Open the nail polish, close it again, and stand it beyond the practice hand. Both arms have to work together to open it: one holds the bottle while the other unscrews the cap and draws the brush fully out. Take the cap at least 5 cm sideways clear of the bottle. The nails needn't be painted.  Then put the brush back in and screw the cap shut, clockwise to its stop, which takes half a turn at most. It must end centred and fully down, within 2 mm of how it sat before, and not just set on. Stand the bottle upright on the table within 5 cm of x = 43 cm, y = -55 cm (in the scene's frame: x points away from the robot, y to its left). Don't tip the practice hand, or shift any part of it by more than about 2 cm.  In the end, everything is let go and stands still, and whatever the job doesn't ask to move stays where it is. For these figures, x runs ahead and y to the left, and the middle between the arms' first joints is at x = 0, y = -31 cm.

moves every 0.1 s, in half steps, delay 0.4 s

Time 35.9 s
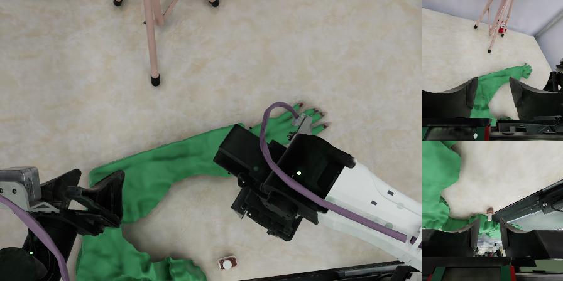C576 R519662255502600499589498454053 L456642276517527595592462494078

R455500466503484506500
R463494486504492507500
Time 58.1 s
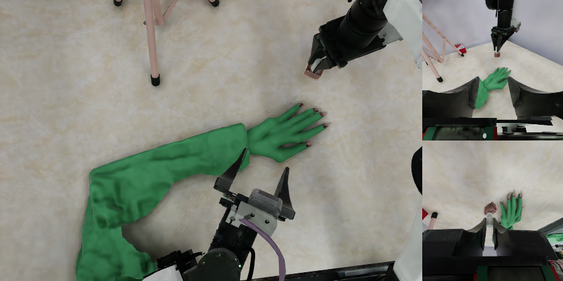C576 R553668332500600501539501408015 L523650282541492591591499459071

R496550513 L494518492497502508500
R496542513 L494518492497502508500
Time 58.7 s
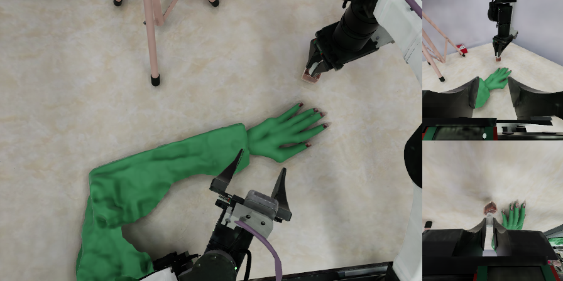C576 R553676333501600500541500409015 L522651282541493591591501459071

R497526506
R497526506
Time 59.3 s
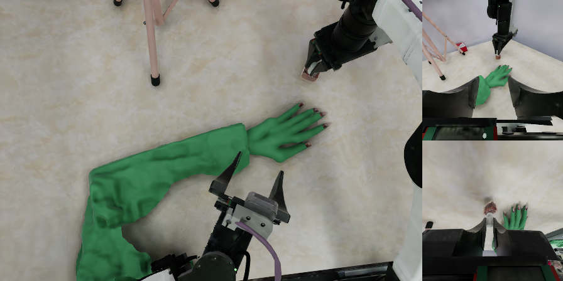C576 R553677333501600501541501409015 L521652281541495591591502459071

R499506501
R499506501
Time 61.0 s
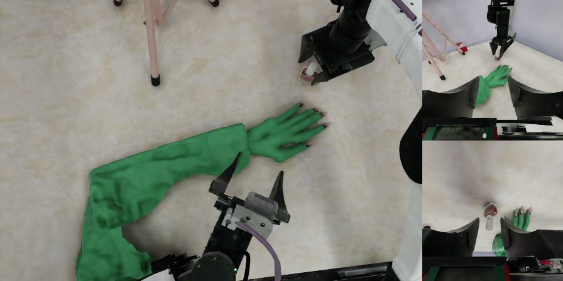C576 R553683334501600498542498409054 L521652281541495591591502459071

R499472504
R499474504
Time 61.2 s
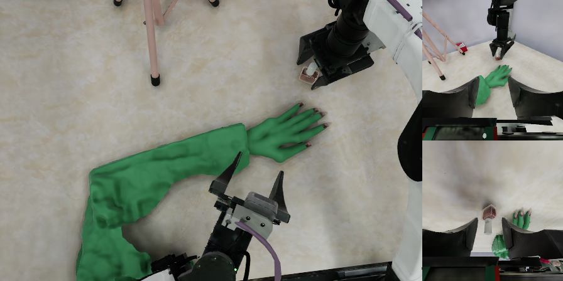C576 R553683333501600497542497409060 L521652281541495591591502459071

R500464503
R499456504
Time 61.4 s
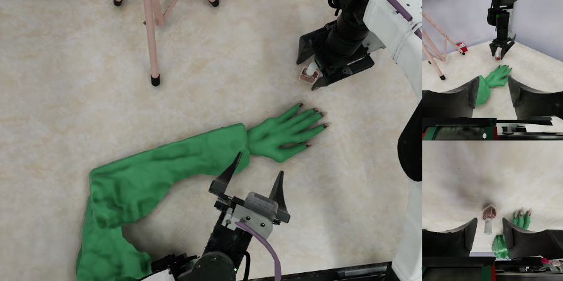C576 R553683333501600497542497409060 L521652281541495591591502459071

R500436506
R500422506
R501412501
R501410496
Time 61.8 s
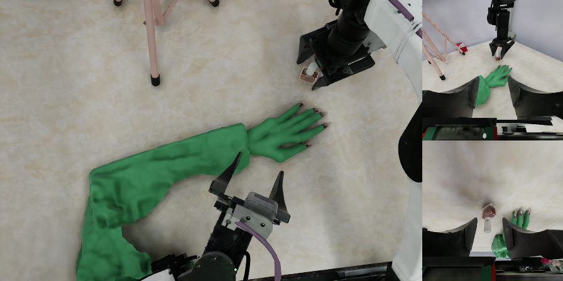C576 R553681333501600498542498409060 L521652281541495591591502459071

R503426489
R503450486494500500500
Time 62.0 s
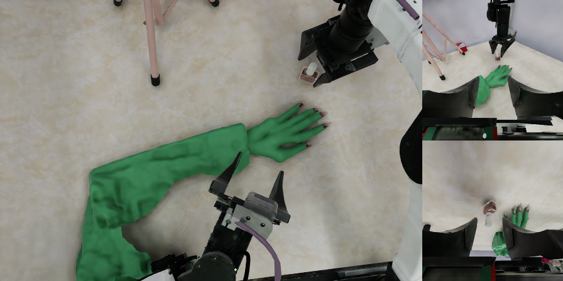C576 R553676334500600500542500409060 L521652281541495591591502459071

R504484482490500499500
R503502483490500499500
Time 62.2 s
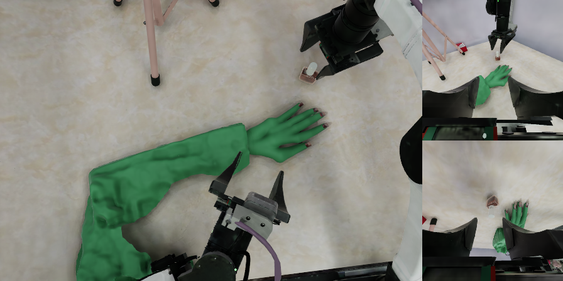C576 R553669336500600502542502409060 L521652281541495591591502459071

R503508492493500499500
R501510499
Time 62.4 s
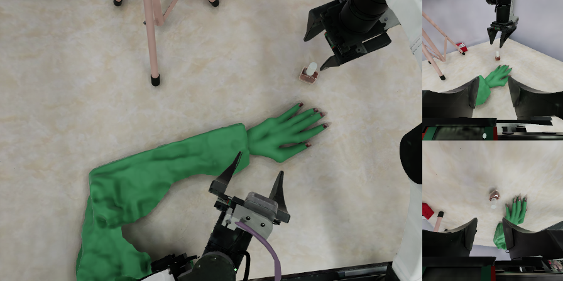C576 R553662336499600504542504409060 L521652281541495591591502459071

R501510501
R501510501
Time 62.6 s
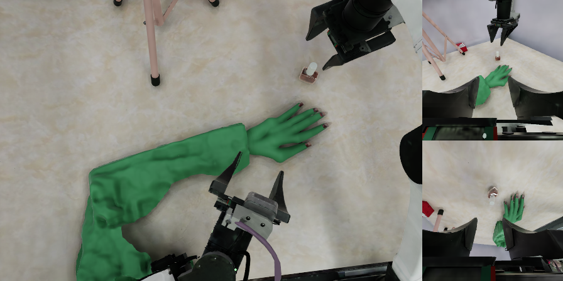C576 R553661334500600502542502409060 L521652281541495591591502459071

R500512503
R501514501
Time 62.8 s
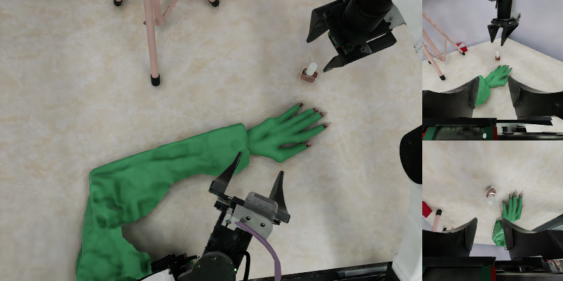C576 R553661334500600501542501409060 L521652281541495591591502459071

R501514501
R501514501
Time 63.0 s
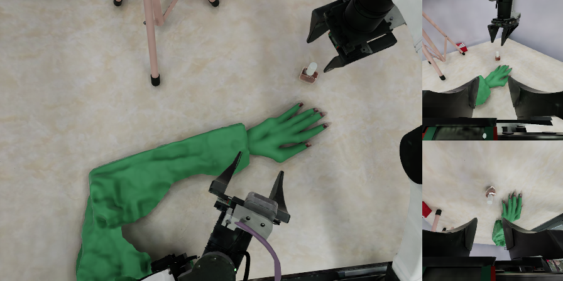C576 R553661334500600501542501409060 L521652281541495591591501459071

R501514501
R501512501
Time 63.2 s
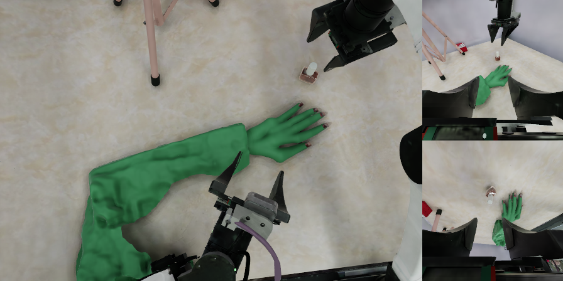C576 R553661334500600501542501409060 L521652281541495591591501459071

R501508501
hold
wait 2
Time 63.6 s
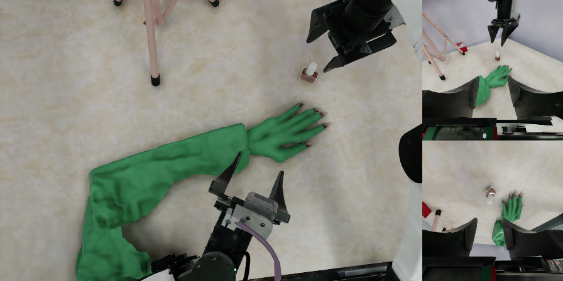C576 R553662334500600500542500409060 L521652281541495591591501459071

hold
hold
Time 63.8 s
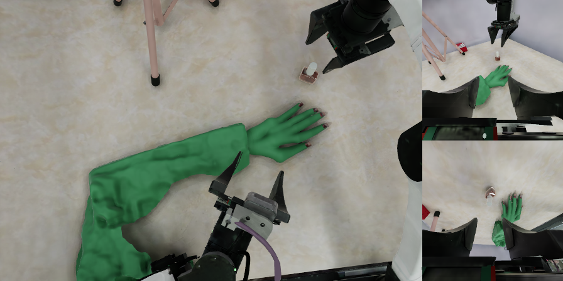C576 R553663334500600499542499409060 L521652281541495591591501459071

hold
hold
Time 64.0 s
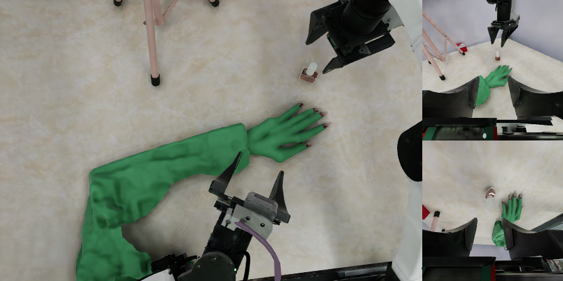C576 R553663334500600499542499409060 L521652281541495591591501459071

hold
hold
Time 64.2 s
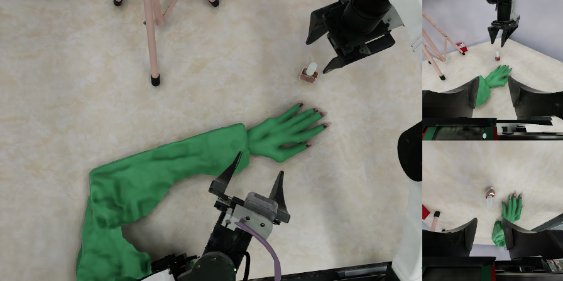C576 R553663334500600499542499409060 L521652281541495591591501459071

hold
hold
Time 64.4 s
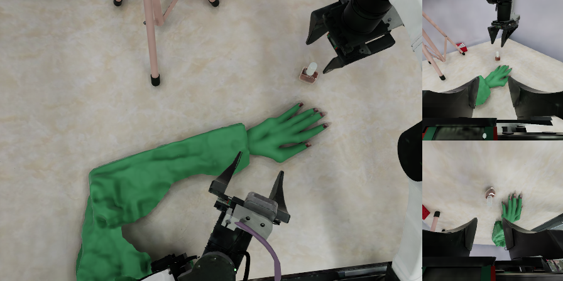C576 R553663334500600499542499409060 L521652281541495591591501459071

hold
hold
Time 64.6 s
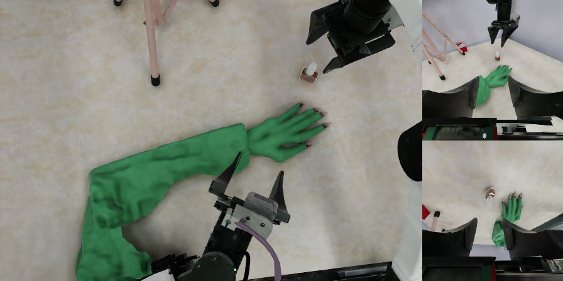C576 R553663334500600499542499409060 L521652281541495591591501459071

hold
hold
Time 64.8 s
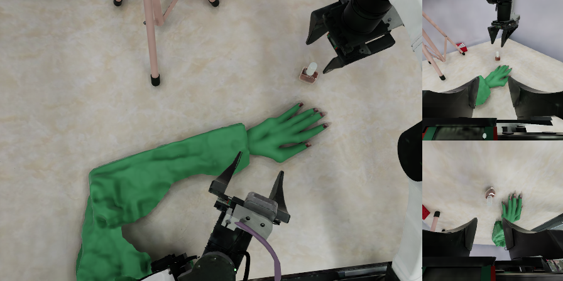C576 R553663334500600499542499409060 L521652281541495591591501459071

hold
hold
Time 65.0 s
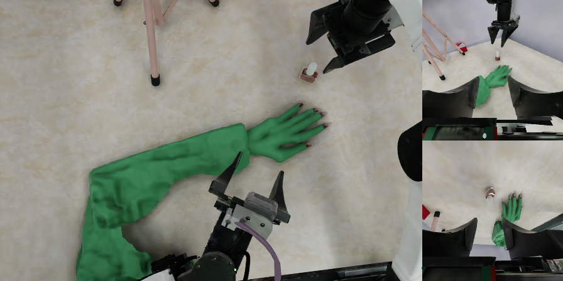C576 R553663334500600499542499409060 L521652281541495591591501459071

done
